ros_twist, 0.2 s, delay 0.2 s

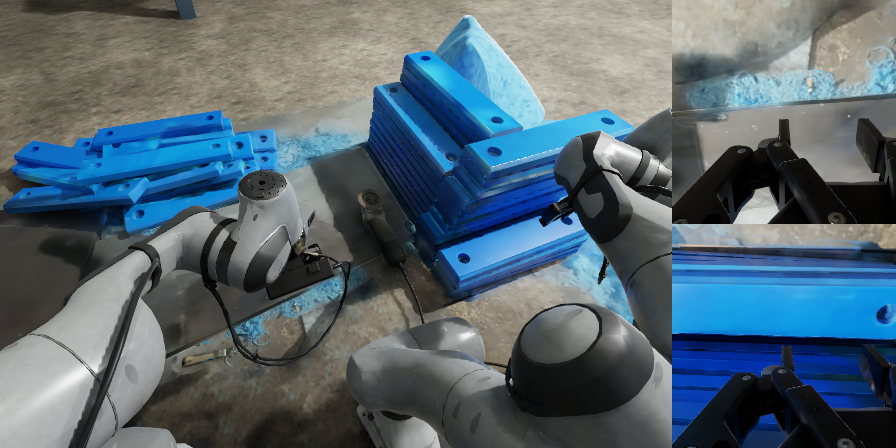R 202 -738 321, 24 -4 -97, -6 100 -6, 52. L 268 -105 263, 10 -6 -99, -7 100 -7, 51. Camera -129 -79 944, 59 -19 -78, -30 -95 0

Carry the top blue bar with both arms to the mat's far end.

right_twist: {linear: {x: 0.005, y: -0.030, z: -0.004}, angular: {x: -0.05, y: 0.00, z: -0.01}}
right_gripper: {position: 0.052}
left_twist: {linear: {x: -0.005, y: -0.028, z: -0.007}, angular: {x: 0.00, y: 0.00, z: 0.00}}
left_gripper: {position: 0.052}
